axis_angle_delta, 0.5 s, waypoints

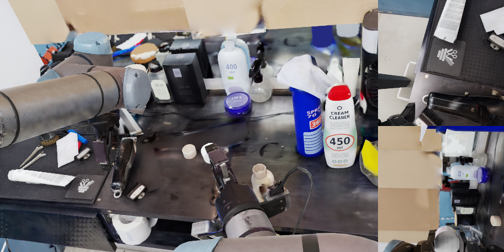R 552 260 192, 64 77 1, 0 1 -100, 35. L 526 572 85, -22 8 -97, 84 52 -15, 88. Camera 87 -176 844, 53 54 -66, 54 -81 -23

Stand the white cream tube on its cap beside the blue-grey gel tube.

right position: 0.0 0.0 0.0; rotation: 0.10 0.78 -0.61 0.1; gripper: 0.0
left position: -8.7 14.2 -0.5; rotation: 0.75 0.00 -0.66 28.3
